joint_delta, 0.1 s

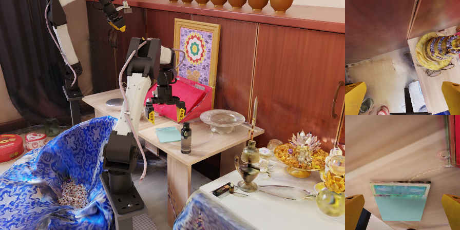R joints 52 137 118 -79 4 -29, 271 -131 37, -3 -16 -99, 99 -15 -1, 94. L joints 12 78 97 -84 7 11, 279 502 300, 45 -3 -89, -1 -100 3, 94. Camera -177 -1232 560, 37 85 -39, 92 -40 0

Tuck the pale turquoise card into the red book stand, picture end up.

R499477458535497500500
